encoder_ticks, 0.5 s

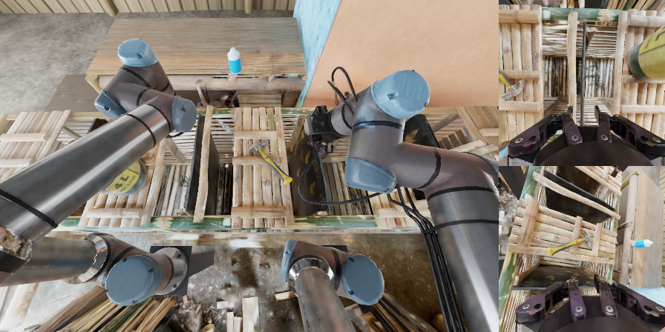R joints 77 -117 126 -119 -78 70, 410 -211 272, 37 12 -92, 91 14 38, 38. L joints 70 -87 109 -115 -89 -21, 523 260 185, 8 0 -100, -2 100 0, 50. Camera 82 -8 760, 41 0 -91, 0 -100 -1
2919,716,3478,698,1162,2844,38,2840,1057,3283,736,1040,1813,50

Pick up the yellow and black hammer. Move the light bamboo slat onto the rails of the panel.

3101,904,3516,479,1130,3591,38,2815,1238,3276,614,1021,1789,50
